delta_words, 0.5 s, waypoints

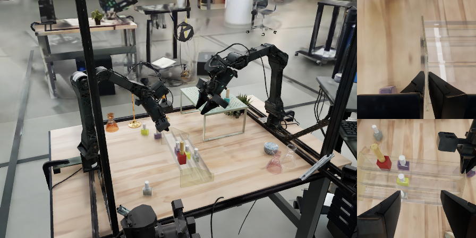R 91 559 1108, -60 76 -26, -39 1 92, 45. L -56 705 1193, 48 87 14, 29 -1 -96, 4. Camera 789, 0 48 88, 100 0 0

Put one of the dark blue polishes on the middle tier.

R right 83 up 47 away 183 tipaway 3 ccw 15 tipright 5 open 1 L right 0 close 4
